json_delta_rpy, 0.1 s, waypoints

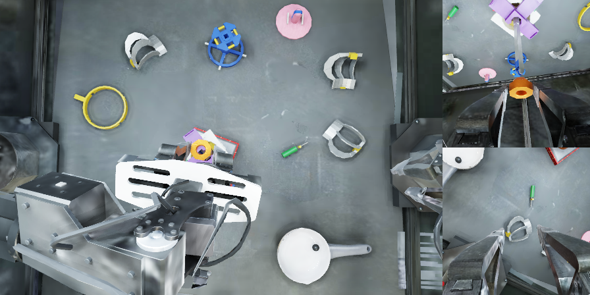R -26 -278 245, -6 44 -89, 78 58 24, 37. L 14 33 310, 37 -6 -93, 15 99 0, 26. Camera -4 6 721, 6 0 -100, 0 -100 0

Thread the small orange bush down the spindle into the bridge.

{"right": {"position": {"x": 0.1, "y": 0.2, "z": 0.3}, "rotation": {"roll": 0.2, "pitch": -0.3, "yaw": 0.3}}, "left": {"position": {"x": -4.5, "y": 1.3, "z": -5.4}, "rotation": {"roll": -1.1, "pitch": 0.2, "yaw": -0.7}, "grip": 0.00}}
